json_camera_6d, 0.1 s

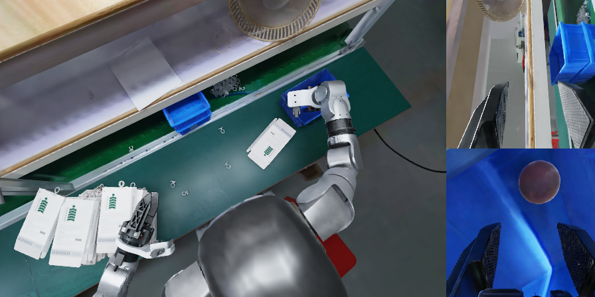R 286 -161 731, -4 -7 100, -6 -100 -7, 47. L -156 113 469, 35 -91 21, -1 23 97, 41. Camera 717, 0 -22 -97
{"right": {"position": [0.286, -0.161, 0.731], "rotation": [-0.997, 0.067, -0.031, -0.065, -0.995, -0.073], "gripper": 0.047}, "left": {"position": [-0.156, 0.113, 0.469], "rotation": [0.936, 0.345, -0.073, -0.008, 0.226, 0.974], "gripper": 0.041}}

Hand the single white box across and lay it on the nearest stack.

{"right": {"position": [0.272, -0.170, 0.685], "rotation": [-0.983, 0.170, -0.063, -0.158, -0.974, -0.164], "gripper": 0.040}, "left": {"position": [-0.156, 0.113, 0.469], "rotation": [0.936, 0.346, -0.072, -0.008, 0.225, 0.974], "gripper": 0.040}}
